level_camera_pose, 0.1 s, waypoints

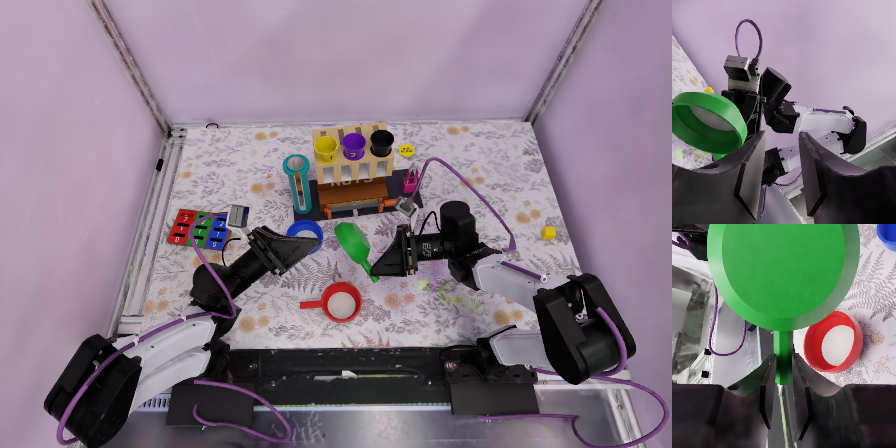R 69 805 360, -98 18 0, 14 76 64, 16. L -62 691 365, 79 -34 52, -2 -85 -52, 29. Camera 967, -2 86 50, 100 2 0
R517701340402518500514576564016 L485673341579466552498415448029

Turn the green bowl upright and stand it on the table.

R510689341401497512505581559000 L485673341579467552499415448028
